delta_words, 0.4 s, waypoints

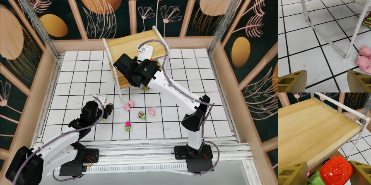R 38 608 530, 30 41 86, 95 -3 -32, 49. L -190 858 437, 29 50 81, 94 -1 -33, 49. Camera 967, 0 86 51, 100 0 0

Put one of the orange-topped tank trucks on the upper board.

R right 11 up 20 away 3 tipaway 5 cw 3 close 6 L left 1 tipaway 0 open 1
